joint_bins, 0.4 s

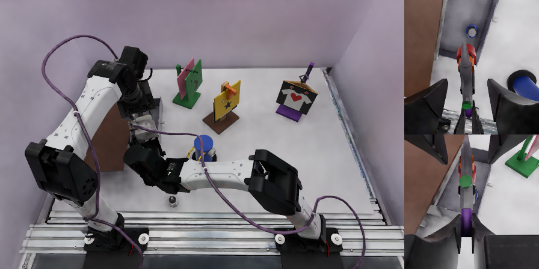R joints 74 123 93 9 54 15, 278 205 169, 93 31 -21, 33 -94 3, 13. L joints -16 97 99 -70 -14 -33, 352 230 207, 42 13 -90, 34 -94 2, 56. Camera -133 7 827, 54 2 -84, 1 -100 -3

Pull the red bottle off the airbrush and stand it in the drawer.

128 128 128 128 128 128 0 131 132 114 146 129 131 163
